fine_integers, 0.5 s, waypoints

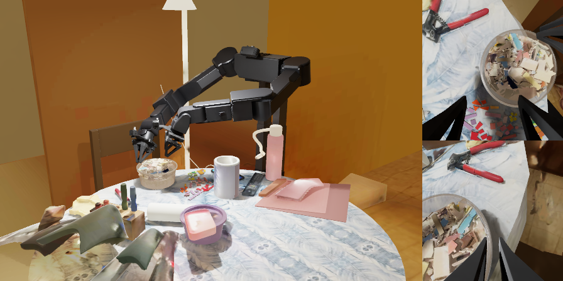R 633 -186 88, 65 30 -70, 25 -95 -17, 15. L 617 -17 173, 31 -33 -89, -65 -76 6, 63. Camera 1701 1209 811, -70 -63 -34, -67 74 0
63282,-18636,8775,-26666,-2511,-10703,1488,61683,-1687,17254,26986,-9744,6060,6283

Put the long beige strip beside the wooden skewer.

63283,-18550,8946,-26659,-2476,-10695,33,63836,-7112,13343,27708,-9022,6582,6251
